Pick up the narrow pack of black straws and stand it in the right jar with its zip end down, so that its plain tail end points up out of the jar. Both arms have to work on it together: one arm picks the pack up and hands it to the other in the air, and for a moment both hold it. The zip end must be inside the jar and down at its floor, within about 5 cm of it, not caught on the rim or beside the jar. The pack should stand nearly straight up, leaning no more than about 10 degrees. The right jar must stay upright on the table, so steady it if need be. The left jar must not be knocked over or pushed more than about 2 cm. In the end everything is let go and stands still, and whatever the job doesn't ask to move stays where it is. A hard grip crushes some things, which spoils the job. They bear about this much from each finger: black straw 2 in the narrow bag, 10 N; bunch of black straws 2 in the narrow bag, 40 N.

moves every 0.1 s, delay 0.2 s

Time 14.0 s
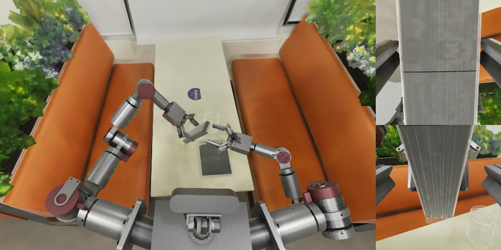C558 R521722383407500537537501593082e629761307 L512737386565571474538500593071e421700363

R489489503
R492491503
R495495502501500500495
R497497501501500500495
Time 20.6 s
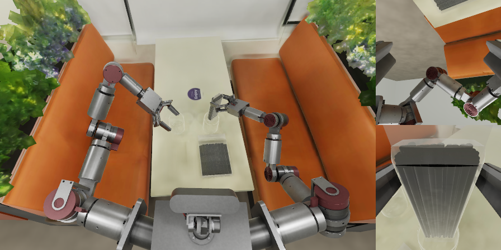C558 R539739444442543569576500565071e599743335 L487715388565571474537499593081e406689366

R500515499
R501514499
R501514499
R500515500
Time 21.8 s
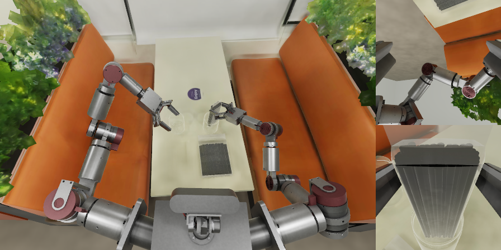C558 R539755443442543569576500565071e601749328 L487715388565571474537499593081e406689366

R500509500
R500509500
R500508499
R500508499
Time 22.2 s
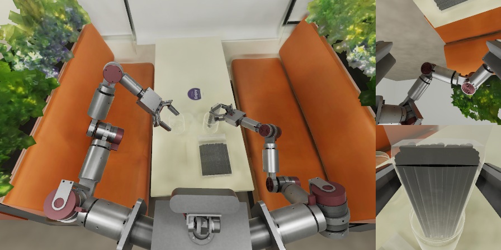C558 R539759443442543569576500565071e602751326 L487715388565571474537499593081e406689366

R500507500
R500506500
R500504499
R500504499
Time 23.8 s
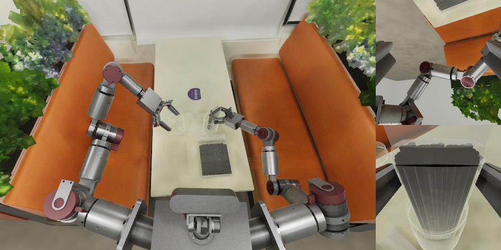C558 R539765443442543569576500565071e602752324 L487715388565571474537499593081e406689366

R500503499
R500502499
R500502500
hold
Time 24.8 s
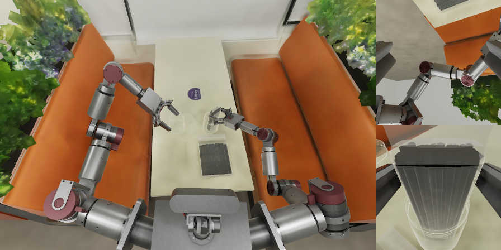C558 R539766443442543569576500565071e602753323 L487715388565571474537499593081e406689366

R500500500500500500509
hold
hold
hold
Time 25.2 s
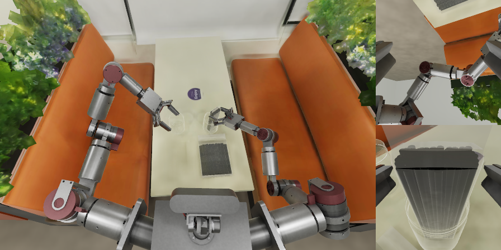C558 R539767443442543569576500565081e603753323 L487715388565571474537499593081e406689366

hold
R507492491
R515484483
R523477475
R528474470
R528475471
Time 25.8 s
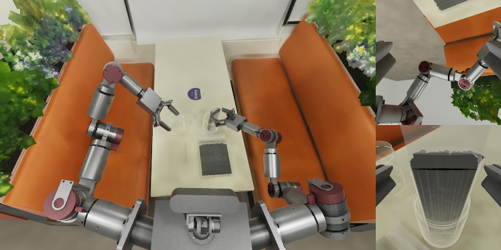C558 R543760436441543568576500565081e605755321 L487715388565571474537499593081e406689366

R525477472
R520482478
R515487484
R508494492
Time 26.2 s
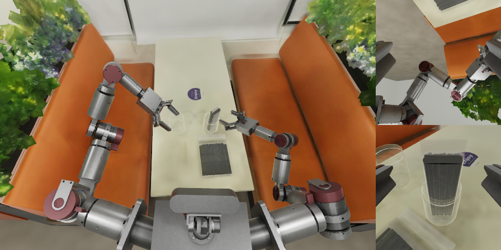C558 R553750424441543568576500565081e610757318 L487715388565571474537499593081e406689366

R503498498
hold
hold
hold
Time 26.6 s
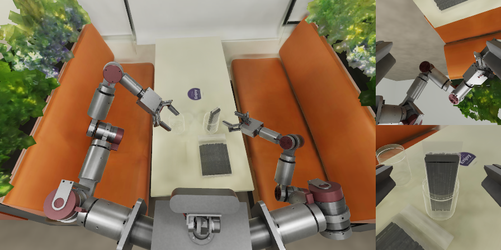C558 R555748422441543568576500565081e612757318 L487715388565571474537499593081e406689366

hold
hold
hold
hold
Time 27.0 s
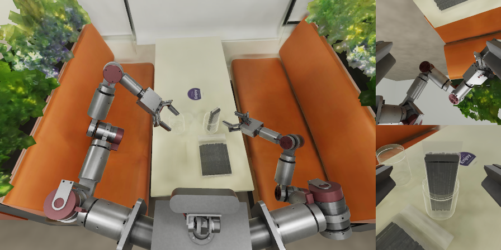C558 R555748422441543568576500565081e612757318 L487715388565571474537499593081e406689366

hold
hold
hold
hold
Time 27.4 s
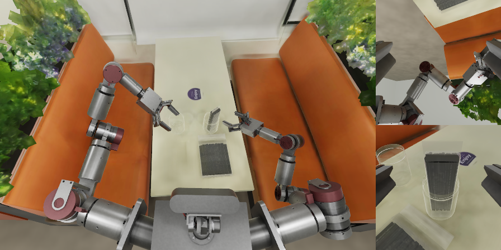C558 R555748422441543568576500565081e612757318 L487715388565571474537499593081e406689366

hold
hold
hold
hold
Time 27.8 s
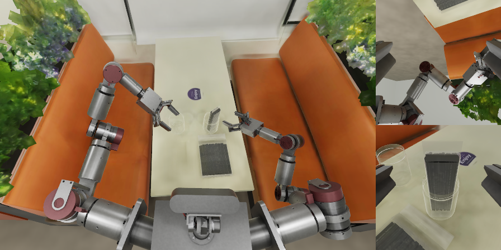C558 R555748422441543568576500565081e612757318 L487715388565571474537499593081e406689366

done
